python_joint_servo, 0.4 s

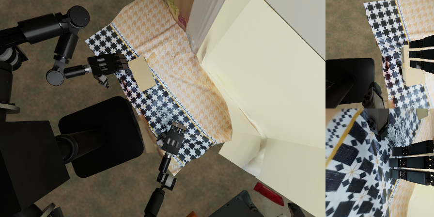R joints -53 55 10 -43 48 -48 6, 535 -138 31, 9 10 -99, -98 -17 -10, 34, tips -111 -64 132, -108 -109 127, -78 -122 130, -55 -140 123. L joints -158 -61 30 135 2 -126 64, 323 285 162, -37 -9 -92, 71 62 -34, 114, tips -113 42 144, -161 173 125, -135 195 125, -108 213 118. Camera 519 -35 1200, 2 4 -100, 93 -37 0
right.servo_j([-0.928, 0.954, 0.172, -0.742, 0.843, -0.846, 0.111])
right.gripper.move(0.034)
right.move_thumb(-0.111, -0.064, 0.132)
right.move_index(-0.108, -0.109, 0.127)
right.move_middle(-0.078, -0.122, 0.130)
right.move_ring(-0.055, -0.140, 0.123)
left.servo_j([-2.762, -1.057, 0.518, 2.360, 0.036, -2.202, 1.117])
left.gripper.move(0.114)
left.move_thumb(-0.113, 0.042, 0.144)
left.move_index(-0.161, 0.173, 0.125)
left.move_middle(-0.135, 0.195, 0.125)
left.move_ring(-0.108, 0.213, 0.118)

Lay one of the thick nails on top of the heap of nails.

right.servo_j([-0.917, 0.997, 0.187, -0.745, 0.860, -0.783, 0.080])
right.gripper.move(0.033)
right.move_thumb(-0.111, -0.063, 0.132)
right.move_index(-0.107, -0.109, 0.128)
left.servo_j([-2.765, -1.054, 0.503, 2.360, 0.028, -2.194, 1.132])
left.move_ring(-0.108, 0.213, 0.117)
